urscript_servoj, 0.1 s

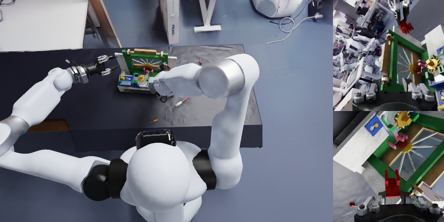R joints 84 91 -120 114 63 -37 -6, 556 -67 242, 72 -7 -69, 59 58 56, 30. L joints 113 25 -63 -94 -31 -31 13, 586 191 287, 51 -76 -40, -60 3 -80, 45. Camera -28 -21 1167, 34 -2 -94, -9 -100 -1
servoj([1.4602, 1.5811, -2.0862, 1.9960, 1.1077, -0.6405, -0.1095]) # right
rq_move(169) # right
servoj([1.9691, 0.4410, -1.0908, -1.6362, -0.5453, -0.5405, 0.2182]) # left
rq_move(126) # left

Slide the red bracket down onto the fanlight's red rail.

servoj([1.3758, 1.5981, -2.0123, 1.9051, 0.8617, -0.6815, -0.3116]) # right
rq_move(255) # right
rq_move(124) # left
